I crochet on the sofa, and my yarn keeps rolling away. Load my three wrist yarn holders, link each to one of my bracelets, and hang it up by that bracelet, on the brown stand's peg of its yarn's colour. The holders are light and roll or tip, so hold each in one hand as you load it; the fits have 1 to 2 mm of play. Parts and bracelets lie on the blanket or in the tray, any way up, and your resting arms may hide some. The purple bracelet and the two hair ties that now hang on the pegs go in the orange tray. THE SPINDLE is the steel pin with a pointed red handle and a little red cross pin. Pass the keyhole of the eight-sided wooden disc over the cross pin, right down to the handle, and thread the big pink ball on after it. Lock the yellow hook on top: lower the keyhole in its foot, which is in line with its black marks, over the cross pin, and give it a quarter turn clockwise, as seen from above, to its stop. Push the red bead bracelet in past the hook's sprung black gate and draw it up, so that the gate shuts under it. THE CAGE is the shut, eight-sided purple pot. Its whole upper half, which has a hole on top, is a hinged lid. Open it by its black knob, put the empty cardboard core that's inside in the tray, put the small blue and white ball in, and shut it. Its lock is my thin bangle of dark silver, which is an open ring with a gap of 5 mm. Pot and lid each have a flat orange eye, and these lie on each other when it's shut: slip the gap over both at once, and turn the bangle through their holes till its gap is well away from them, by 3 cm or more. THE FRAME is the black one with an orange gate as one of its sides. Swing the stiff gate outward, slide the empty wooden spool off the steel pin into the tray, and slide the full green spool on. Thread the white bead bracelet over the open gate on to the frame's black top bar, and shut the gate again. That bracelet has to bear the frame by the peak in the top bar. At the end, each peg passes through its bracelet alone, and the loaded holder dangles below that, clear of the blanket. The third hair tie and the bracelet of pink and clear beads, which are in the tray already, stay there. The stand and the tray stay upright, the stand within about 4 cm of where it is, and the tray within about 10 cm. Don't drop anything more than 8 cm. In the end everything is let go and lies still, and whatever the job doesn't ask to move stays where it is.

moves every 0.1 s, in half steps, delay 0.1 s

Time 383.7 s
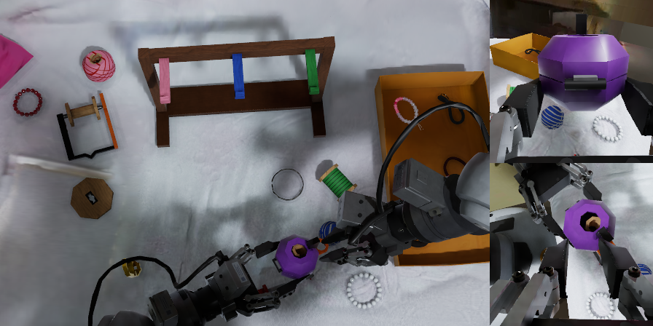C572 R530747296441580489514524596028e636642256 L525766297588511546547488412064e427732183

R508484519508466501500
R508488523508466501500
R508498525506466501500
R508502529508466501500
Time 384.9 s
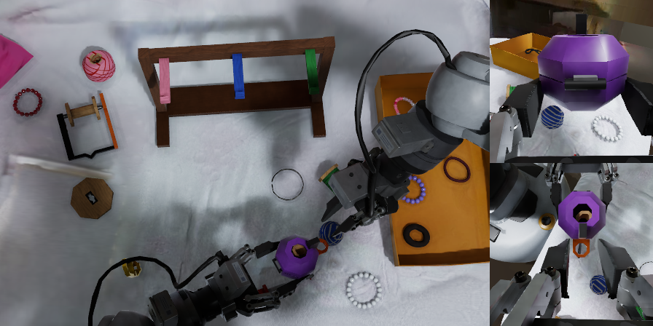C572 R533746304453581464453512588026e620641274 L525766297588511546547488413064e427731183

hold
hold
R494516496500500496500
R487530489503500494500
R485532483
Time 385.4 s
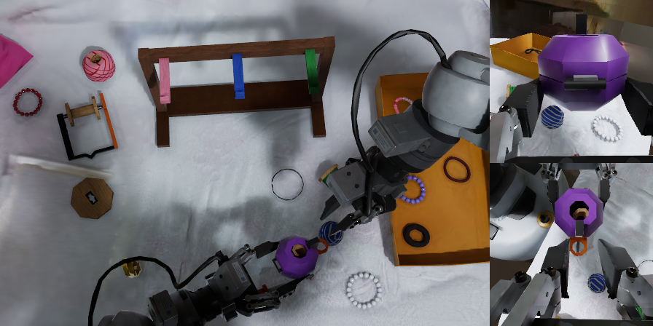C572 R533747305454582464453512588026e620641274 L525766297588511546547488413064e427731183

R489526483500498496500
R493520489
R493516491
R497516492
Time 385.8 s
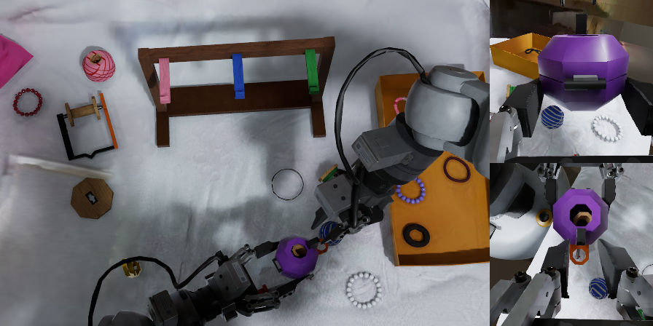C572 R530752303457583465453512587026e618642276 L525766297588511546547488413064e427731183

R497516492
R495514494
R495514494
R497512494
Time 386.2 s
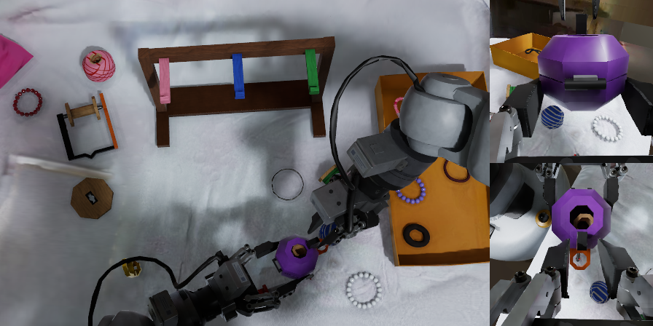C572 R528755301457583465453512587026e617644277 L525766297588511546547488413064e427731183

R500508496500500498495
R502504498500500498495
R502500498500500500494e504508496
R502500500500500500494
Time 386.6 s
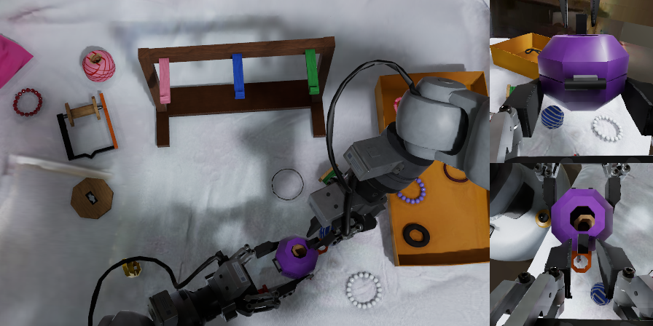C572 R528756301457583465453513587023e617644277 L525766297588511546547488413064e427731183

R500500498500500500494
R500500500500500500494
R500500500500500500494
R500500500500500500494
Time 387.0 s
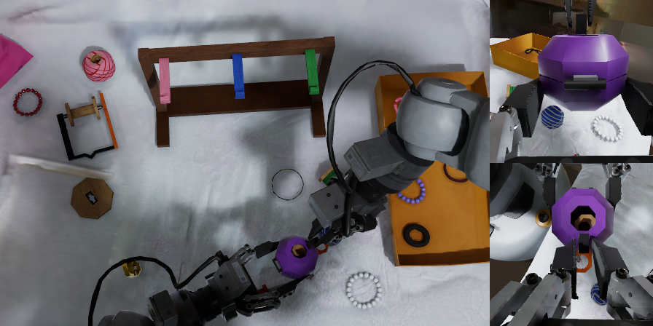C572 R528757301457583465453512587015e617645277 L525766297588511546547488413064e427731183

R500500500500500500495
R502500500500500500495
R502500500500500500495
R502500500500500500495
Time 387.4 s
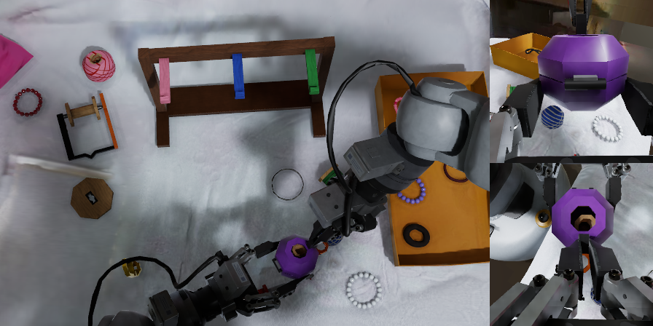C572 R528756301457583465453512587009e617645277 L525766297588511546547488413064e427731183

R502500500500500500495
R502500500500500500495
R500500500500500500507
hold
hold
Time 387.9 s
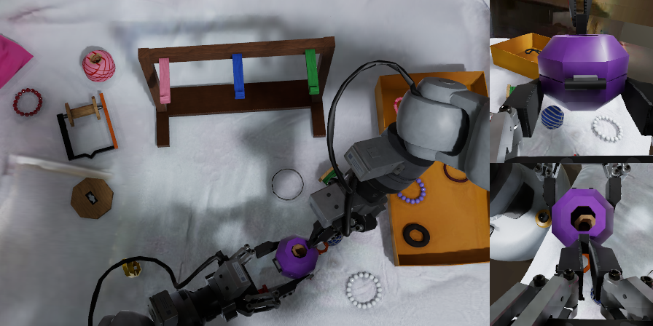C572 R528756301457583465453512587009e617645277 L525766297588511546547488413064e427732183

hold
R488480497502500496500
R475458492503500492500
R459448486505496492500
R449452482505496492500
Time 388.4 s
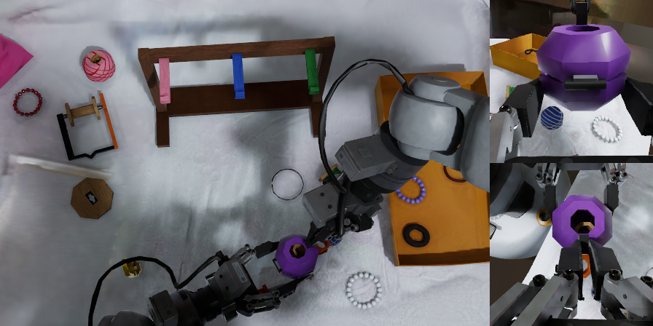C572 R526752300461586467454513588009e616642277 L525766297588511546547487413064e427732183

R444466475504498494500
R440474469504496494500e477492514
R444486469504496494500e474500518
R448494472502496496500
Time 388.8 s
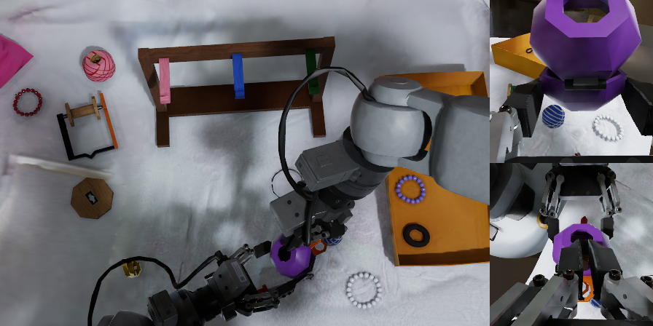C572 R516747296466589469454513588009e612638280 L525767298588512546547488413064e427731183

R460500477502498496500
R477500484
R481504486 L502496498
R481506488500500498500 L500496500
